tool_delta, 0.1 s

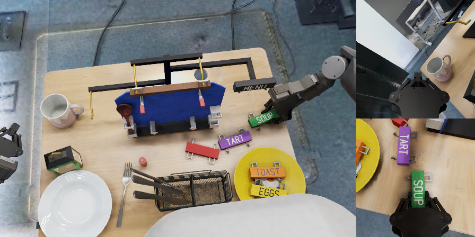R 293 895 352, -53 82 -21, -37 0 93, 30. L -417 709 253, 21 18 96, 66 70 -27, 0. Camera 912, 0 93 36, 100 0 0

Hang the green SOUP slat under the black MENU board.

R512499482499501499470 L500500500500500500500
